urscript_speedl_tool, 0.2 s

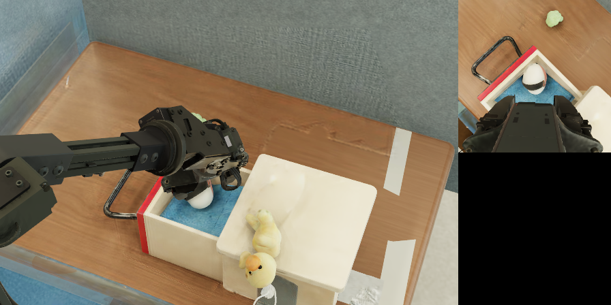R -31 684 544, -11 91 40, 93 -5 37, 47. Camera 800, 0 76 65, 100 0 0

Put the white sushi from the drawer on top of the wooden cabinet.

speedl(in_tool([-0.009, 0.002, 0.029, -0.01, 0.09, -0.07]), a=5)
rq_move(27)
